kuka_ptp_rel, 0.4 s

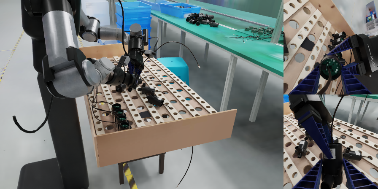R joints -10 -49 60 -122 27 27 -33, 304 -21 165, 65 62 -43, 69 -72 0, 48. L joints -37 25 -22 -73 87 84 119, 319 -7 176, -24 -79 -56, -66 -29 70, 44. Camera 22 -1040 666, 27 83 -48, 95 -31 0

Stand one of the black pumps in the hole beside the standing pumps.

R: PTP_REL {A1 6.86, A2 -7.20, A3 -2.49, A4 -7.82, A5 3.03, A6 -0.84, A7 1.41}
R: GRIP(73.9)
L: PTP_REL {A1 0.41, A2 0.50, A3 -0.21, A4 -2.86, A5 -0.79, A6 0.27, A7 -1.18}
L: GRIP(0.0)
